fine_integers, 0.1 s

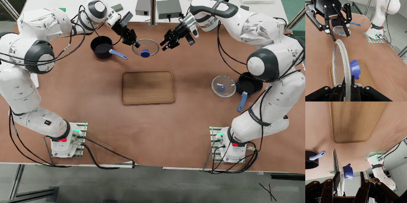R 480 -74 313, -36 73 -58, -93 -26 25, 46. L 486 80 310, -38 -71 -60, -93 28 25, 11. Camera -224 -22 1153, 38 0 -93, 2 -100 1
47985,-7410,31252,-19009,16425,11924,4561,48640,7962,30958,14415,-17191,4201,1119

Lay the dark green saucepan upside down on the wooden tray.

48165,-10979,32567,-19757,16270,11556,4034,48545,13457,31659,15774,-16537,4051,4
